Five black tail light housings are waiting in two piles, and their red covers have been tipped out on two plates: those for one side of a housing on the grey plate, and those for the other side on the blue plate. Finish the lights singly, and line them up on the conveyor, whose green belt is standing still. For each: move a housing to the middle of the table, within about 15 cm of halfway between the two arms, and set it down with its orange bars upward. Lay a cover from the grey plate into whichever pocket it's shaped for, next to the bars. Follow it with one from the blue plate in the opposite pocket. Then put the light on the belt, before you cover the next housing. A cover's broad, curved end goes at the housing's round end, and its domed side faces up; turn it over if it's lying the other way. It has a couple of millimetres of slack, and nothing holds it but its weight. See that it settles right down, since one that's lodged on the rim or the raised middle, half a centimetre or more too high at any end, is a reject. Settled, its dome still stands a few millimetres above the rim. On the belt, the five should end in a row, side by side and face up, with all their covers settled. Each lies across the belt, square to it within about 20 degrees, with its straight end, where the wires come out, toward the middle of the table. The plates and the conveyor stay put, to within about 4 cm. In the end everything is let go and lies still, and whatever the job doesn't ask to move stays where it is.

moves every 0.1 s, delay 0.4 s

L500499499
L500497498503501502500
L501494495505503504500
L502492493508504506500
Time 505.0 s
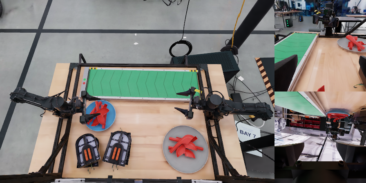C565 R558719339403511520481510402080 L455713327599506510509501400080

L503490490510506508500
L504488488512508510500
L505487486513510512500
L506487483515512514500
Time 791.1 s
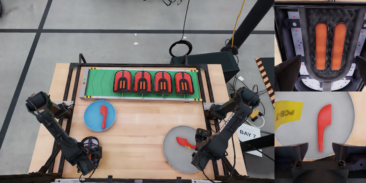C565 R584739279503599511524489597060 L437749269500600500400500492058

L500497500
L500494500
L500492500
L500491500
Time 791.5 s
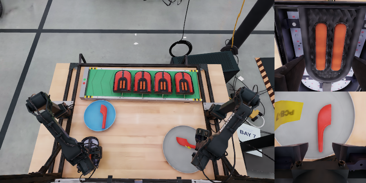C565 R584739279503599511524489597060 L437749269500600500400500492058

L500478500
L500465500
L500474500
L500491500
hold
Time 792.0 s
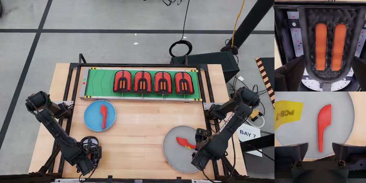C565 R584739279503599511524489597060 L437744268500600499400500492058

hold
hold
L501499500
L504499500500502500490
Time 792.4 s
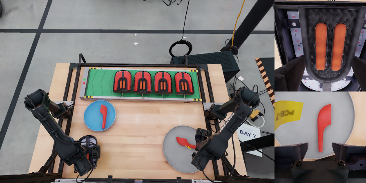C565 R584739279503599511524489597060 L437738269500600500400500492058

L508498500500504500490
L514498501500506500490
L518498502500507500490
L522497502500508500490
L526496503500510500490
L529497505500511500490
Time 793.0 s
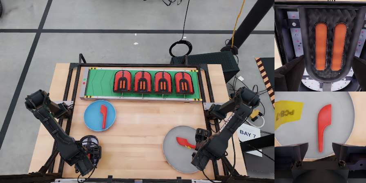C565 R584739279503599511524489597060 L439737269499600500400499497058

L532497507500512500490
L534497509500513500490
L535498512500514500490
L537498515500515499490
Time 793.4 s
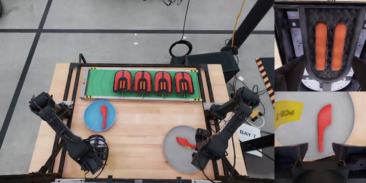C565 R584739279503599511524489597060 L449736270499600500401499510058

L538498518500516499490
L539499521500516500490
L539500524500516500490
L538501527500516500490
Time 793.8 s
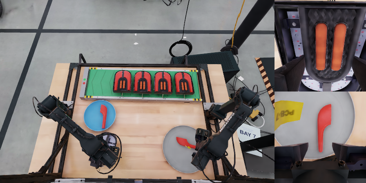C565 R584739279503599511524489597060 L463736274498600499404498529058

L536501529500516500490
L534502530500516500490
L532503532500515500490
L530503534500515500490
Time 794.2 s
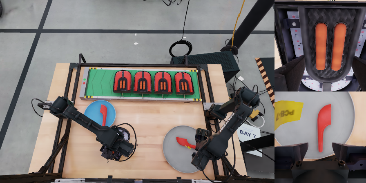C565 R584739279503599511524489597060 L479736284497600499413498549058

L527503534499514500490
L524503534499514500490
L521504533499513500490
L518504532500511499490
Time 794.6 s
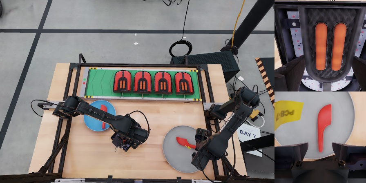C565 R584739279503599511524489597060 L492738296496600499426498567058

L515504529500510499490
L513504526500509500490
L510503522500508500490
L507502518499507500490
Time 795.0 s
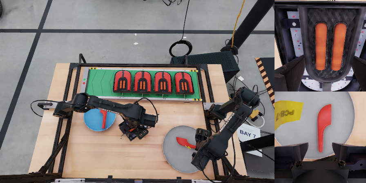C565 R584739279503599511524489597060 L501739309496600497439499579058

L505502514499505500490
L504501508
L502500503
hold
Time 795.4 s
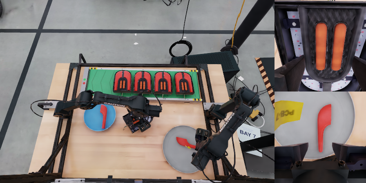C565 R584739279503599511524489597060 L505741318495600497448500586058

hold
hold
hold
hold
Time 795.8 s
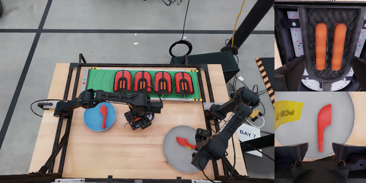C565 R584739279503599511524489597060 L506741320496600496450501587058

L500505500501500499490
L500512500
L500510500
L501509500501500499490
L501511500501500498490
L500509500
L500505500
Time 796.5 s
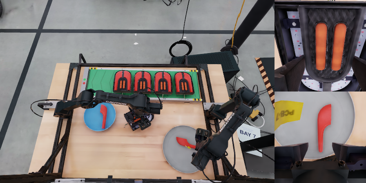C565 R584739279503599511524489597060 L506745320496600497450501587058

L500502500
L499504500
L500504501
L500502500501500500514
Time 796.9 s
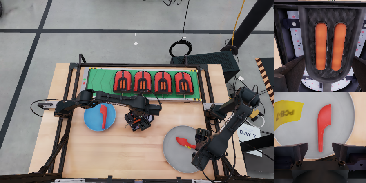C565 R584739279503599511524489597060 L506748320498600498450501587058

L500501500501500500513
L500501500500500500511
hold
hold
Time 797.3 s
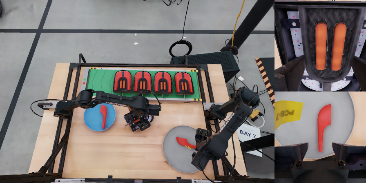C565 R584739279503599511524489597060 L505749320497600498450501587058

hold
hold
L500495501
L500489500
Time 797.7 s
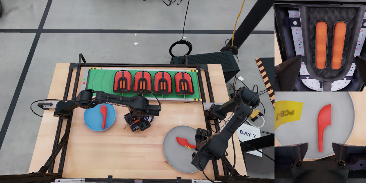C565 R584739279503599511524489597060 L505749320497600498450500587069

L500485500
L499485500
L499480500500501500510
L499474500500501500510
L500482500500500500506
L500495501
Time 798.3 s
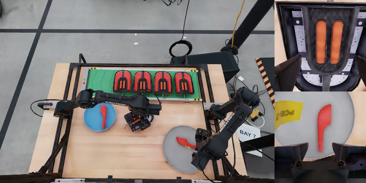C565 R584739279503599511524489597060 L505744320497600498450500587069

L500502501
hold
hold
hold
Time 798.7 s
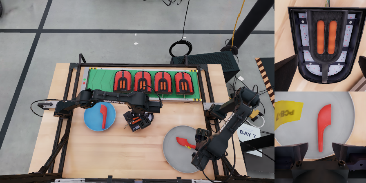C565 R584739279503599511524489597060 L505737320497600498451500587079

hold
L500499500
L500497500500498499500
L500495501500495498500
L500494501499492496500
L500491501499490495500
L500488501498488494500
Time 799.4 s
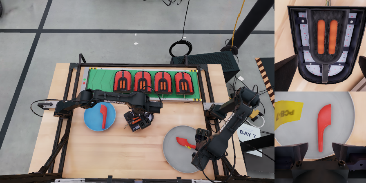C565 R584739279503599511524489597060 L505737320498600498450500587079

L499487501498486493500
L498486501497483493500
L497484502496482492500
L495483502495480491500
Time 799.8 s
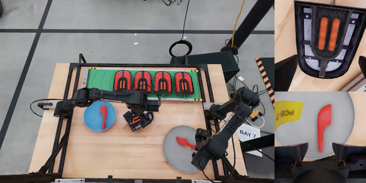C565 R584739279503599511524489597060 L505733321504600497439505579079

L494482503494479490500
L492482502493478490500
L491482502492477490500
L489482503490476489500
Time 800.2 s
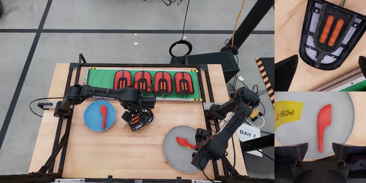C565 R584739279503599511524489597060 L504727321517598496423516562079

L487483503489476489500
L486484503488476488500
L484485503487476488500
L483486502485477488500
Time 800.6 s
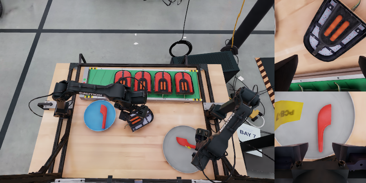C565 R584739279503599511524489597060 L501720322533594494411533531079

L482487503484477488500
L481489502483477488500
L480490502481478488500
L479493502480479488500
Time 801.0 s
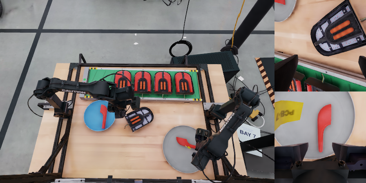C565 R584739279503599511524489597060 L495713324551586493414550494079

L479495502480481489500
L479497501480482489500
L479498501479483489500
L480500501479484489500
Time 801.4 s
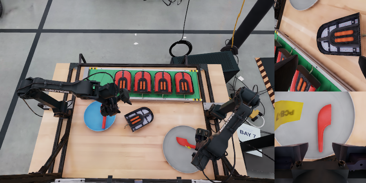C565 R584739279503599511524489597060 L487709325567574492431557455079

L481501501480486489500
L482503501480488490500
L483504501480489490500
L484505500481490491500
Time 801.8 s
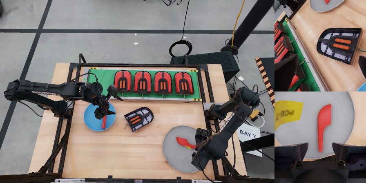C565 R584739279503599511524489597060 L479708325580560491455549425079

L485505500482491492500
L487505501483493492500
L488506500484494493500
L490505500486495493500
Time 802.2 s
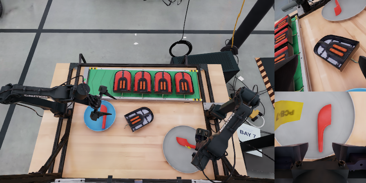C565 R584739279503599511524489597060 L472709325589546491475531408079

L491505500488496495500
L493505500490497495500
L495505500492498497500
L497503500494499497500
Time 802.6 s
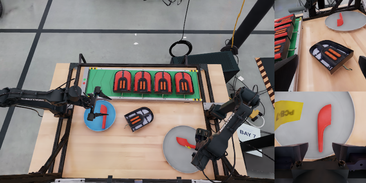C565 R584739279503599511524489597060 L467711325593534491486512402079

L498501500497499498500
hold
hold
hold
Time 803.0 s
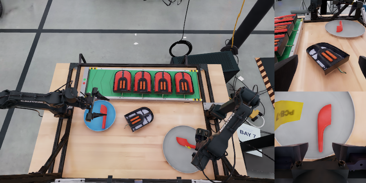C565 R584739279503599511524489597060 L465712326595528491491501400079

hold
hold
R500509501501500499495
R500517502502500498495
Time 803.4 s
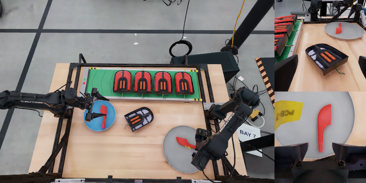C565 R584739279503599511524489597060 L465712325596527491491500400079

R500521502502500498492
R500521502502500498492
R500519502501500499492
R501516502501500500492
R501514502500500500492
R500514502500500500492
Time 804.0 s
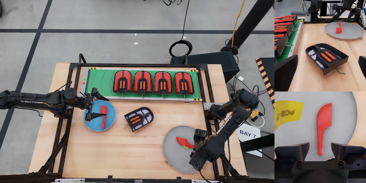C565 R584747280505599514524486596050 L465712325596527491491500400079

R501509501500500500495
R500504500
R500502500
R501503501
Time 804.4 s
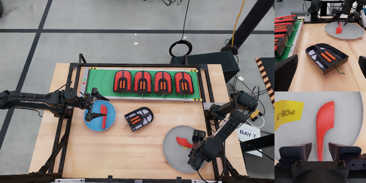C565 R584753281505599514523485596039 L465712325596527491491500400079

R501503501
R500503501
R500501500500500500495
R500500500500500500495
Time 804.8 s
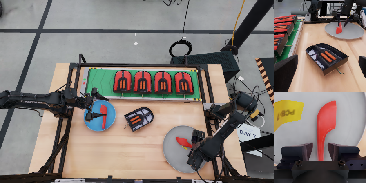C565 R584754281505599514523485596037 L465712325596527491491500400079

R500500500500500499492
R500500500500500500492
R500500500500500500492
R500501500500500500492
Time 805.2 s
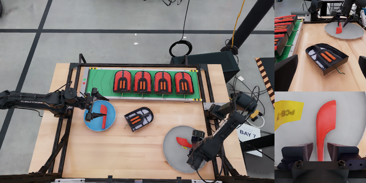C565 R585755281505599514523486596032 L465712325596527491491500400079

R501500500500500499492
R500500500500500500492
R500500501500500500492
R500500499500500500495
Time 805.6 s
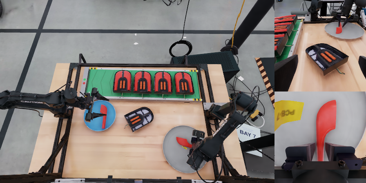C565 R584755281505599514523485596021 L465712325596527491491500400079

R500500500500500500495
R500497500500500500506
R500494500
R499492499
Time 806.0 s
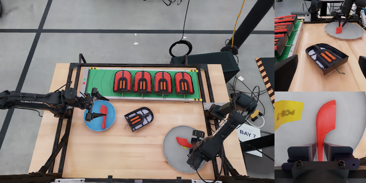C565 R584755281505599514523485596018 L465712325596527491491500400079

R500492500
R500479501
R500465501
R501474501
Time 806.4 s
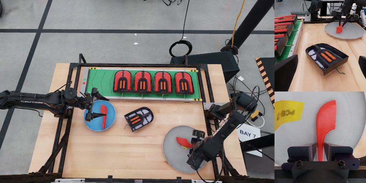C565 R584753281505599514523486596018 L465712325596527491491500400079

R500491501
R500500500
hold
hold
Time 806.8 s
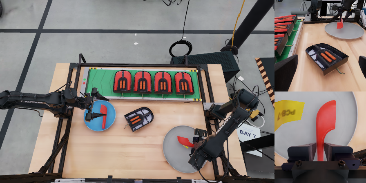C565 R585743281506599514523485596018 L465712325596527491491500400079

hold
hold
R494497503500505501500
R489494507499509501500
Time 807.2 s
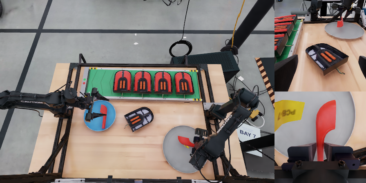C565 R584743281505599513523486596018 L465712325596527491491500400079

R482492511498515501500
R478493513498518501500
R476494513498519502500
R476495514499519502500
R476496514499520501500
R476496514498520501500
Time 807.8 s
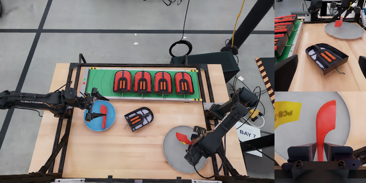C565 R578741285505599511541488590018 L465712325596527491491500400079

R477496514498519502500
R476496514498519502500
R476497514498519502500
R477497513498519501500
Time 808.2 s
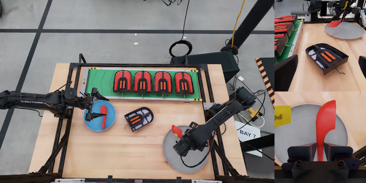C565 R568739290506600508564490576018 L465712325596527491491500400079

R477497513498520501500
R476497514498520501500
R476497514498519502500
R476497514498519502500
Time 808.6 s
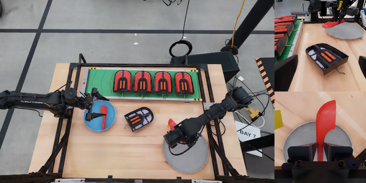C565 R559738296505600504582493557018 L465712325596527491491500400079

R476497513498519502500
R476497513498520501500
R476498514498520502500
R477498514498519502500
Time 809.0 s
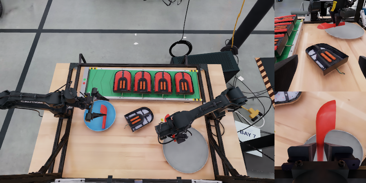C565 R550737301503600501594497533018 L465712325596527491491500400079

R477498513498519501500
R476498514498519501500
R477498514498519501500
R477498514498519502500
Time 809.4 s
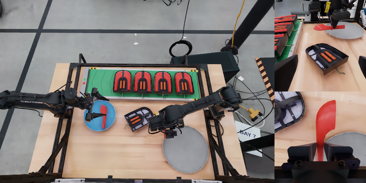C565 R540737307501600498600500506018 L465712325596527491491500400079

R476499513498520502500
R476499513498520502500
R476498514498519502500
R476498514498519502500
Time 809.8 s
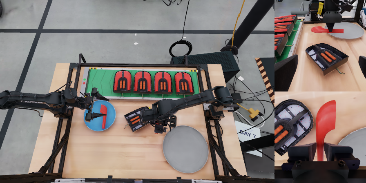C565 R531736312498600497598501479018 L465712325596527491491500400079

R476498513497519502500
R477499513497519502500
R477500514498520501500
R476500514498520501500
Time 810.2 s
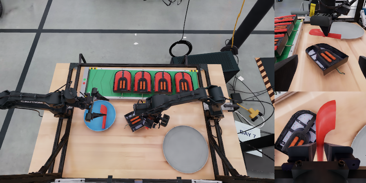C565 R521736318494600496588504454018 L465712325596527491491500400079

R478501513498518502500
R482501511498515502500
R485501508499512501500
R487502506499509501500
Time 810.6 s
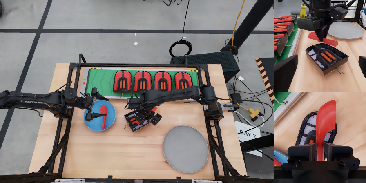C565 R511736323491599495572504431018 L465712325596527491491500400079

R491503506499507500500
R493503505499506500500
R494502504500505501500
R496502503500504501500
